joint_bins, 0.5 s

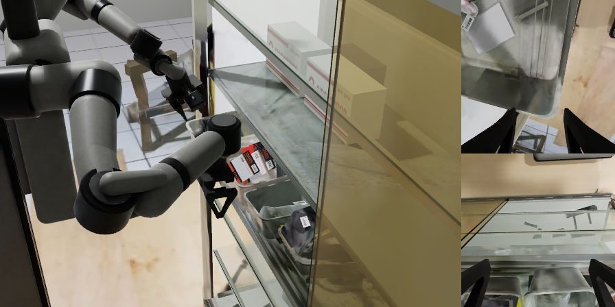R joints -3 74 -6 -141 -25 -50 -92, 306 -194 138, 0 -3 -100, 4 100 -3, 89. L joints -51 70 -72 -136 -2 62 -35, 375 202 143, 31 5 -95, -94 -11 -31, 44. Camera -1 -1148 892, 29 80 -53, 94 -34 0

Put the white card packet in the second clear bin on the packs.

128 128 128 128 128 128 128 252 166 105 155 154 137 137 189 128
